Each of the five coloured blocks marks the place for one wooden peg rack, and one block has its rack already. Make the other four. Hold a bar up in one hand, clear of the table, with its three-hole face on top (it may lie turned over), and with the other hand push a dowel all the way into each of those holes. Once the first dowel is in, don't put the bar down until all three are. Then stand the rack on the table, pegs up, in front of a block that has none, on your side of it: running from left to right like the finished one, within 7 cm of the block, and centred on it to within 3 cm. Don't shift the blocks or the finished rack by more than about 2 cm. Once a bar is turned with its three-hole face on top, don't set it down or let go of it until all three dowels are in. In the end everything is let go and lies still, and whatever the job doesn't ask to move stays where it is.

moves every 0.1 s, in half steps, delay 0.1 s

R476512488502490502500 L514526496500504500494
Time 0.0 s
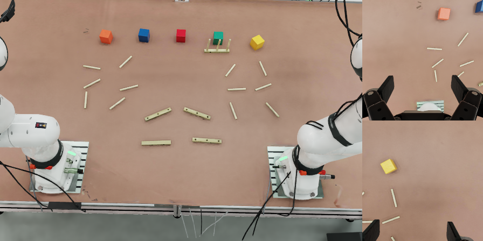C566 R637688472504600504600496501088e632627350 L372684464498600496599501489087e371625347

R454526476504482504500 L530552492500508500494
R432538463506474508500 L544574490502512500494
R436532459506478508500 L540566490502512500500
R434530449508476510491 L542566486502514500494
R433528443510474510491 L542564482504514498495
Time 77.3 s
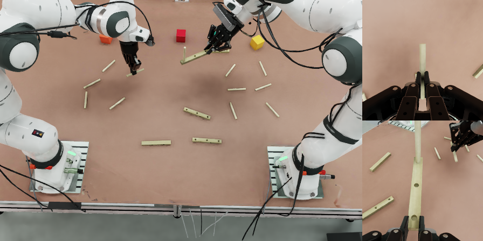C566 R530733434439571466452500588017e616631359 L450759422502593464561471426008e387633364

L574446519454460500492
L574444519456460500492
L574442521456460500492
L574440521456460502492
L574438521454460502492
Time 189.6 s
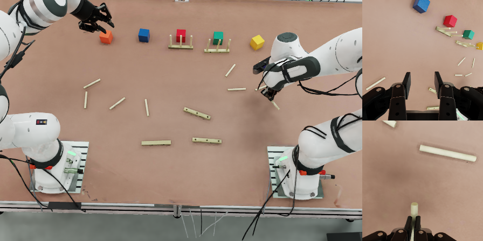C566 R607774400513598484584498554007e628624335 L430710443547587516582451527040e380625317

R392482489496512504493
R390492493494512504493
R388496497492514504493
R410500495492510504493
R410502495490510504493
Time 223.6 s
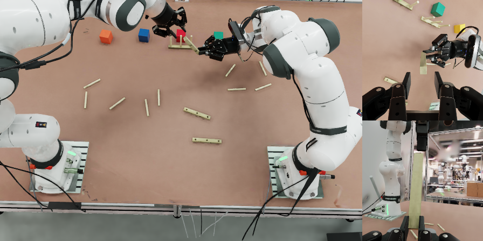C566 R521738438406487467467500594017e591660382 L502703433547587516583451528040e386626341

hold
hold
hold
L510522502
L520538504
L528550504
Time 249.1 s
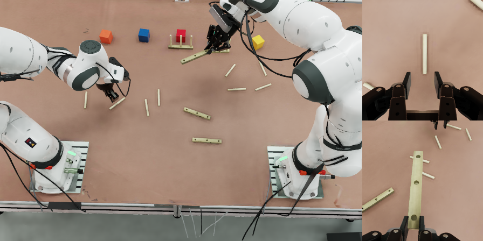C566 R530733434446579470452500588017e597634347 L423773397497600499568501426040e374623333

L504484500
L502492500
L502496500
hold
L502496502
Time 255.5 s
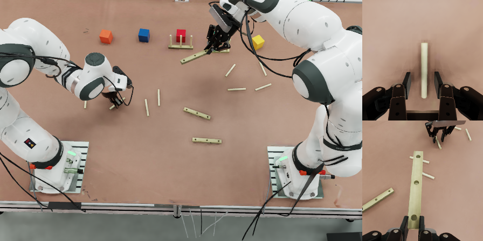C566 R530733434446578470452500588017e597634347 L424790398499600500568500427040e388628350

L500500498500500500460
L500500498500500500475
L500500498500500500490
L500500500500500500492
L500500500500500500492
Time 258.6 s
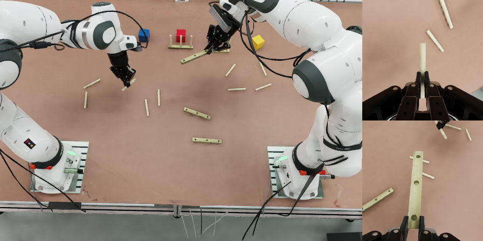C566 R530733434446578470452500588017e597634347 L445756404514590460585468458008e383626347

L536452532466472504492
L540446528462470504492
L528456520468476504492
L532448526466474504492
L538442528462472504492
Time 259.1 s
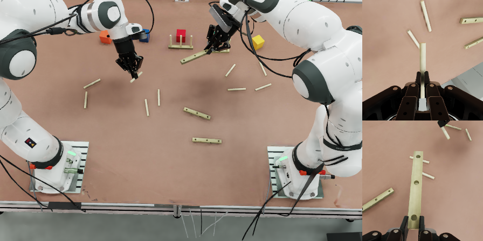C566 R530733434446578470452500588017e597634347 L454747409523580445588459478008e388630356

L546430530456468504492
L550424536452466504492
L532446532464476506492
L532448532464476504492
L536442530460474504492
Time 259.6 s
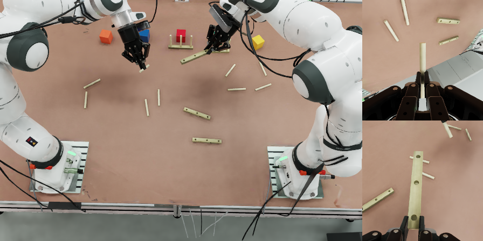C566 R530733434446578470452500588017e597634347 L465736413536566434589454502008e391634364

L526450522468478504492
L528444526464478504492
L534436528460474504492
L542426530454470504492
L546422534452470504492
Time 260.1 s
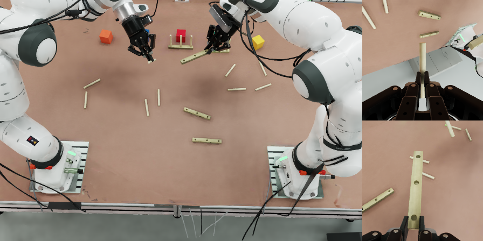C566 R530733434446578470452500588017e597634347 L474726417548551429585454525008e393638370

L528444526464480504492
L528442526462480504492
L534436526458476504492
L524446520464482504492
L526442522462482502492
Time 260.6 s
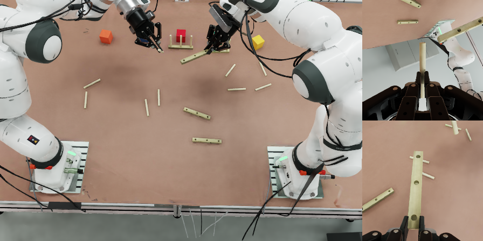C566 R530733434446578470452500588017e597634347 L483716422561534429578460548008e394641374

L532434524458478502492
L522446520466484502492
L526448516466484502492
L530446514464484502492
L540454504466484502492
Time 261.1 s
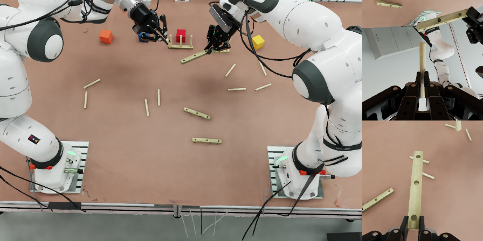C566 R530733434446578470452500588017e597634347 L491707426571520432570468564008e394642376

L542466492470488504492
L544488476480492504492
L544504464484494506492
L540514458488496506492
L536516456490498508492
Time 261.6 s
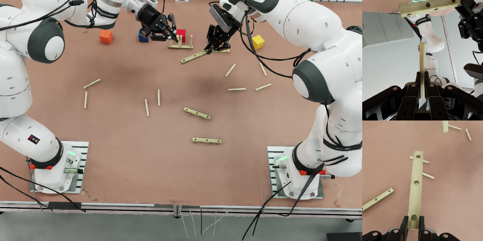C566 R530733434446578470452500588017e597634347 L501704424575511435565474571008e395643375

L520510468492498508492
L510510476494498506492
L502512484494498506492
L498516488494498506492
L496518490494498504492
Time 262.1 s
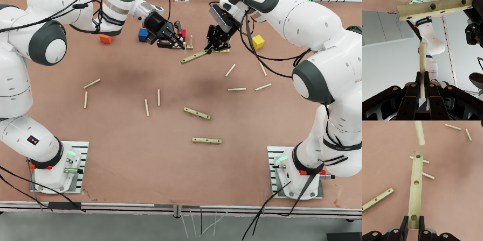C566 R530733434446578470452500588017e597634347 L507707419575511435565476572008e397643374

L496512492494500504492
L494514494
L494514496
L494512496
L494514496
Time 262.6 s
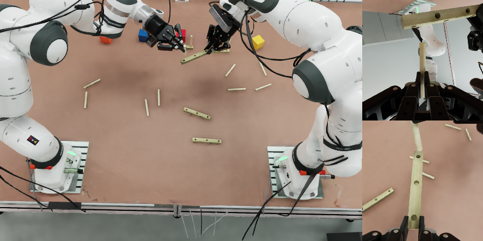C566 R530733434446578470452500588017e597634347 L507710418575511435565478572008e398644375

L494516496
L494514496
L494510496
L494504496
L494500496
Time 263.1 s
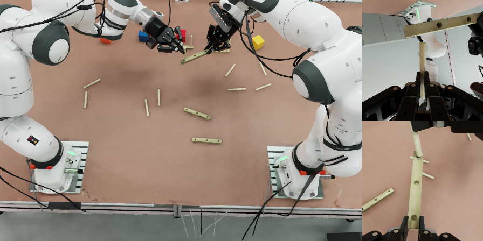C566 R530733434446578470452500588017e597634347 L507713418575511435565478572008e398645376

L494496496
L494496496
L494496498
L492496498
L492496498
L492496498
L492496498
L492496498
L492498498
L492498500
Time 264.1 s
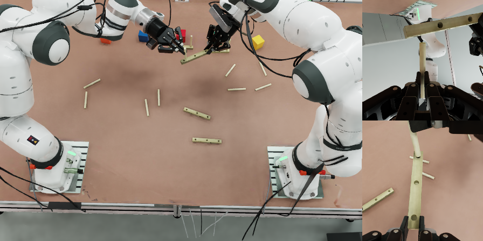C566 R530733434446578470452500588017e597634347 L507713418575510435566478572008e398645376

L492498498
L494498498
L496498496
L496498496
L496498496
L494498498
L494498498
L494498498
L496498496
L496498496
L496498496
L496498496
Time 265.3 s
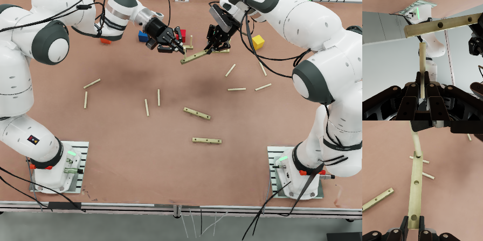C566 R530733434446578470452500588017e597634347 L507713418575510435565479573008e398645376

L494498498
L494500498
L496500498
L496502498
L498504496
L498504496
L496508498
L496512500
L494512500504500500492
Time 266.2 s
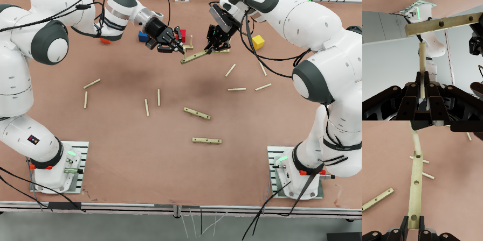C566 R530733434446578470452500588017e597634347 L506713418576510435565480573008e398644376

L496512500
L496512498
L496512498
L496512498
L496512498
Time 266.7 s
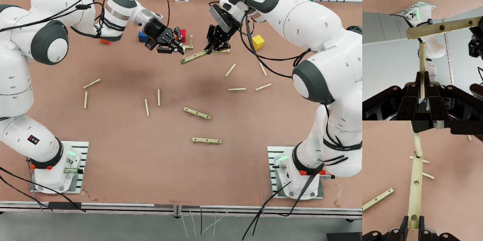C566 R530733434446578470452500588017e597634347 L506714418576510436565480574008e398644376

L498512498
L498512498504502498492
L498512498506502498492
L498512498506502498492
L498514498506504498492
L498514498506504498492
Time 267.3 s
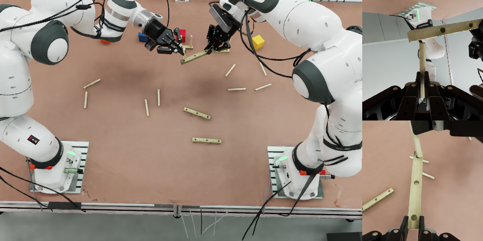C566 R530733434446578470452500588017e597634347 L506715418576511436565481574008e398644376

L498512498506504496492
L498512500504502496492
L498512500504502496492
L498512500504502496492
L498510500504502496492
L498510500506502496492
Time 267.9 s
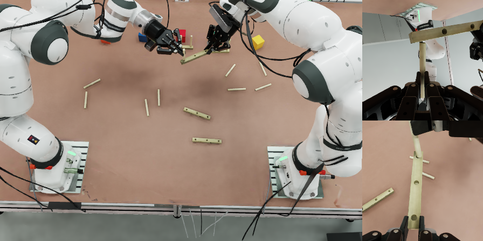C566 R530733434446578470452500588017e597634347 L506715418576511436565481574008e398644376

L500510498
L500510498
L498508498
L498508496
L498508496
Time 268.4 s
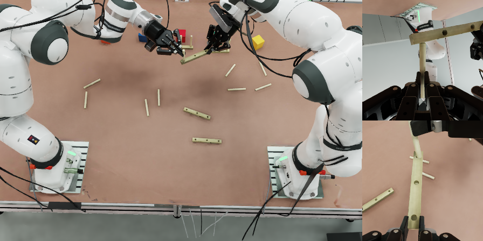C566 R530733434446578470452500588017e597634347 L506716417576511436565480573008e398644376

L498508496
L498508494
L498508494
L496508494
L496506494
L496506496
L496504496
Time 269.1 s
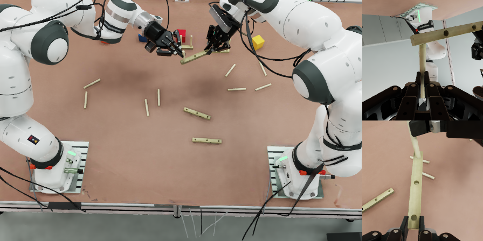C566 R530733433446578470452500588017e597634347 L506717417576511436565479573008e398644376

L496504496
L496504496
L498504496
L498504496
L498502496
L498502496
L498502496
L498502496
L498502496
L498502498
L498502498
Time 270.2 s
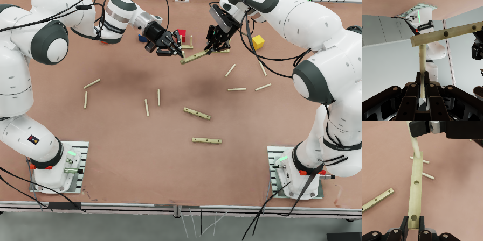C566 R530733433445578470452500588017e597634347 L506717417576511436565478573008e398644376

L498502502492502502492
L500500504486502504492
L500500508478502506492
L502498512472502508492
L502498516468502508492
R502498504 L504498520464502506492
R504498504 L504498522462502504492
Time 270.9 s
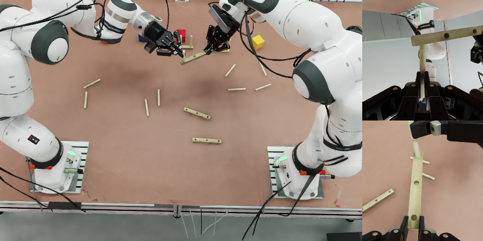C566 R530733433445578470452500588017e597634347 L506717417576509436565486575008e398645377

R504498504 L504498524462502504492
R504498504 L504500520470504502492
R504500504 L504500516478504500492
R504500504 L504500514482504498492
R504500504 L504498514486502498492
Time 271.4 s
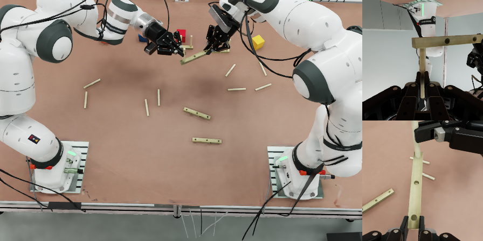C566 R530733433445578470452500588017e598634347 L506718419576504435565497576008e398648380

R502500504 L504498512486502498492
R502500504 L504498512488502498492
R502500504 L504498512488502498492
R502500504 L504500514488502498492
R502500504 L504500514488502498492
L504500512488502498492
L504500512488502498492
L502500512488502498492
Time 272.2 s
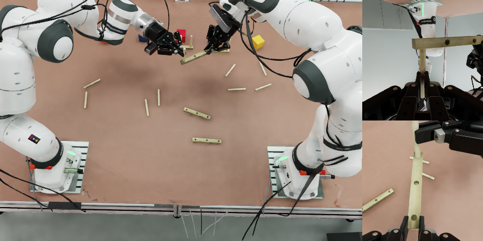C566 R530733433445578470452500588017e598634347 L506718419576503435565497576008e399649381

L502498512488502498492
L502498512488502498492
L502498512488502498492
L502500510488502498492
L502500510488502498492
L502500510488502498492
L502500508490502500492
L502500506492502500492
L502500506492502500492
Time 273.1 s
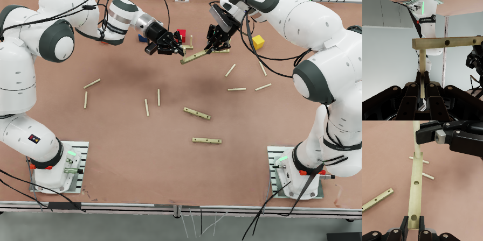C566 R530733434445578470452500588017e598634347 L506718420576501435565498576008e399650382

L502500506492502500492
L502500506492502500492
L502500506492502500492
L502500506492502500492
L502500506492502500492
L502500506494502498492
L502500506
L502500504
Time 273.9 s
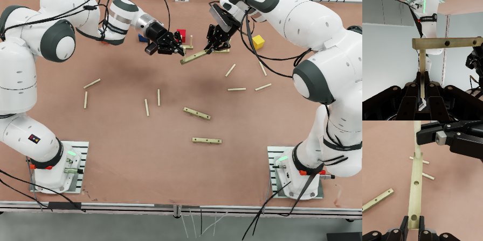C566 R530733434445578470452500588017e598634347 L506718420575500434566500575008e399651383

L502498504
L502498502
L502496502
L502496502
L502496502500500500516
L502496502500500500516
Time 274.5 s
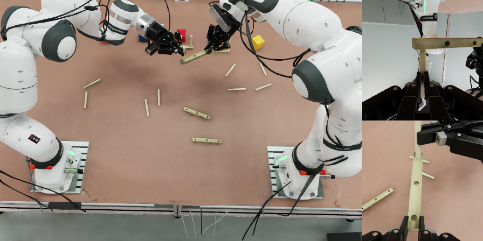C566 R530733434446579470452500588017e597634347 L506718420575499434566501575008e399652383

L502496502500500500516
R498500496 L502496504500498500508
R496502492 L500496506
R494504490 L500494506
R494504490 L478494524
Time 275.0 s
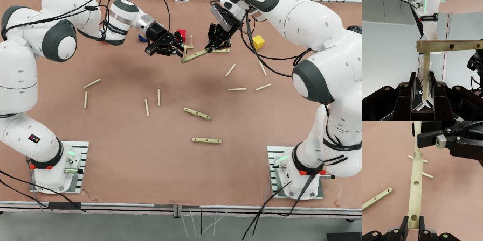C566 R531732435445578471453500588017e597634347 L506719420575499434566502575024e399652384

R494504490 L458494542
R494504490 L433494553
R494504490 L419498559
R494504492 L421502551
R494504492 L426512537512506506500
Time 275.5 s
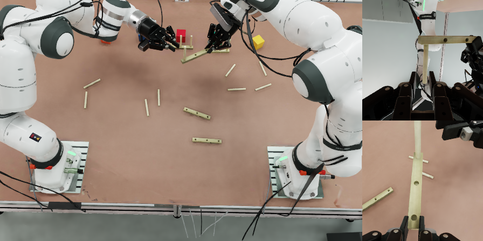C566 R531732434445578471452500588017e597634347 L496718428576497435565502576024e396652386

R496504494 L430520523518510508500
R496504494 L448532503530514512500
R498504496 L462542490538516514500
R498504496 L476550476546520516500
R498504496 L486556466552520521500
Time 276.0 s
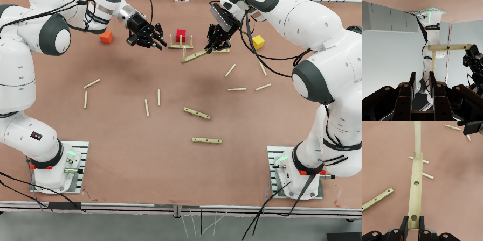C566 R530732434445578470452500588017e597634347 L484723431572508431569500572024e393653387

R498504496 L494556462558520523500
R498504496 L496554460560520523500
R498504496 L492552456560520521500
R498504496 L484554454558520521500
R498502496 L478554454558520521505
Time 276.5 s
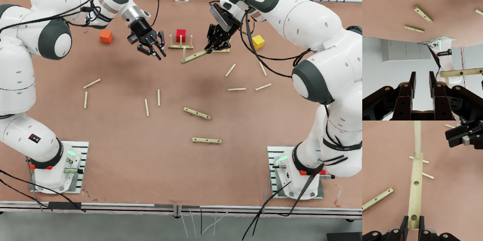C566 R530732434446578470452500588017e597634347 L484734425559537428579491561024e396649382

L476554454556522521505
L474552454556522519506
L474550454556522519500
L474550456558522519500
L472548456558524519500
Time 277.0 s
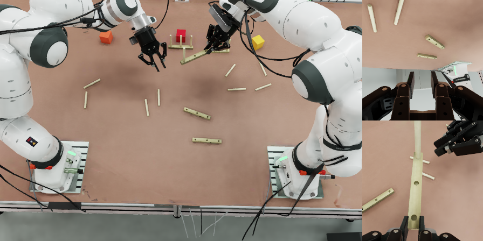C566 R530733434446578470452500587017e597634347 L482746418543564437587488547029e399642372

L470546456556524519500
L470544458556524519500
L470544460554524519500
L472544460554524519500
L474542460554522519500
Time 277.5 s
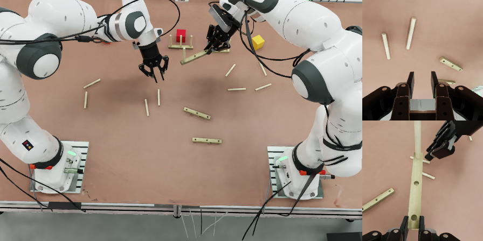C566 R530733433446578470452500588017e597634347 L479758411525586455595489531029e400636361

L476540460554522519500
L480520468540516512500
L482514470536516510505
L482510478534516510505
L482510484534514510505
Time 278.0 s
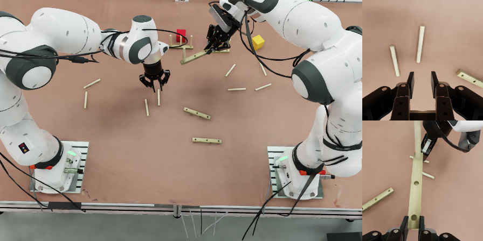C566 R530733434446579470452500588017e597634347 L477768405510596475598495518032e400633354

L488502484526510504500
L492498484524510502500
L490496488522510502500
L490494488524510502500
L492494488522510502500
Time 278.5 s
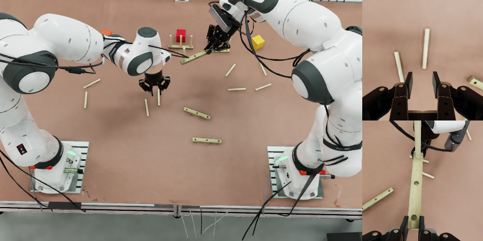C566 R530733434446579470452500588017e597634347 L475773403503599487599499512034e401633351

L494494486522510502500
L494494486522510502500
L494490490518508500500
L496486494514506498500
L496482498510506496500
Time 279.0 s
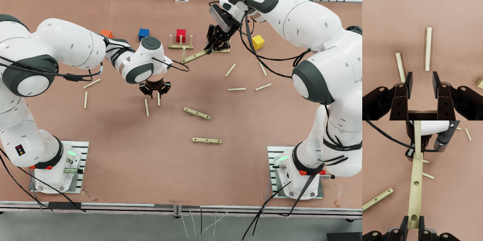C566 R530733434446578470452500588017e597634347 L475775401498600495600502509034e402633350

L496478502510506496500
L496478502510506496500
L498478500508506496500
L498478498508504496500
L498478498508504496500
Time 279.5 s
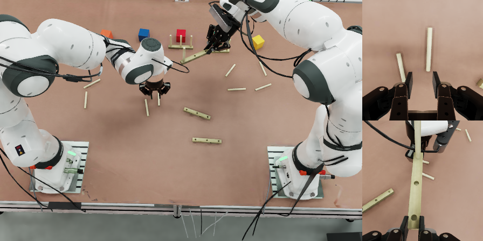C566 R530733433445578470452500588017e598634347 L474776401498600496600503508034e402633349

L498478498508504496500
L498478498508504496500
L498478498508504496500
L498478498508504496500
L498480496508504496500
L498484496504502496500
L498492496
hold
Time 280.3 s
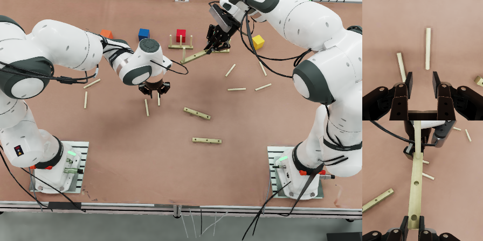C566 R530733433445578470452500588017e598634347 L474773400499600499600501507034e400631347

hold
hold
L502502502
hold
hold
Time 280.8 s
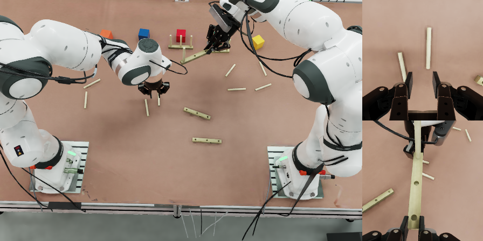C566 R530733433445578470452500588017e598634347 L474773400499600499600501507034e400631347

L506526516
L512548526
L512550526
L514562528
L518562530
L522560532
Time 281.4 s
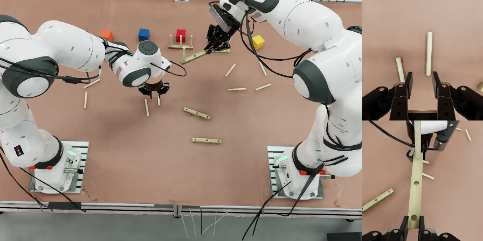C566 R530733433445578470452500588017e598634347 L474778402500600500600500508034e403633349

L520546528
L518542522
L516536518
L514534514
L514528512
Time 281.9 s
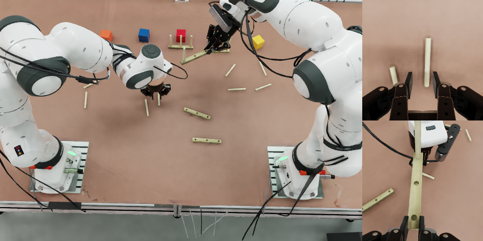C566 R530733433445578470452500588017e598634347 L475784405499600501600501508034e408636352

L514528512
L514530512
L514528510
L512528510
L512524510
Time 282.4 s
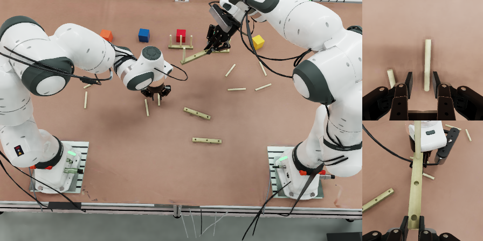C566 R530733433445578470452500588017e598634347 L475787405499600501600501508034e409638353

L514522510
L514518510
L514518508
L514518508
L514518508
L514518508
L514518508
L514518508
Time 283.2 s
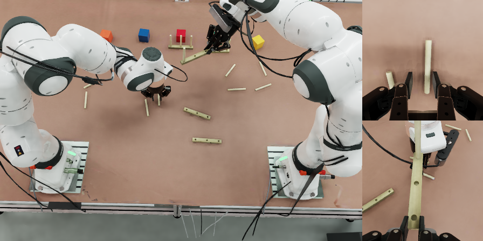C566 R530733433445578470452500588017e598634347 L475788405499600501600501507034e410639354

L512516506
L510512504
L506506500
L504500498
L502498496
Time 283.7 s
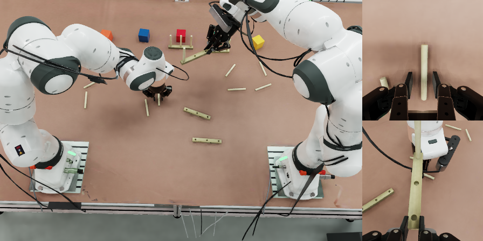C566 R530733433445578470452500588017e598634347 L476791407499600499600501507034e412641356

L500498496
L500498496
L500498496
L500498496
L500496498
L500496498
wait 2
L500496498500500500465
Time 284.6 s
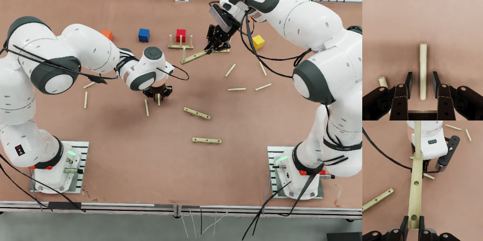C566 R530733433445578470452500588017e598634347 L476791406500600499600500507034e412641356

L500496498500500500465
L500496498500500500466
L496500498500500500480
L496500498500500500492
L496500498500500500492
